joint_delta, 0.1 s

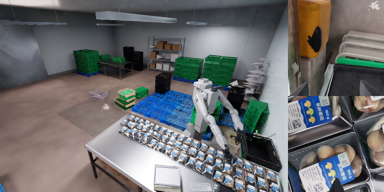R joints -66 -22 76 7 -51 -34 36, 852 -415 165, 43 16 -89, 24 -97 -6, 0. L joints 51 19 -66 -66 -38 -12 73, 668 2 155, 8 -14 -99, -59 79 -16, 53. Torso joints -145. Base. Camera 1422 -1916 1727, -80 39 -45, 43 90 0

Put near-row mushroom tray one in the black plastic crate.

R487499506500507497507500 L517494496500502483526501 T480 B500500500
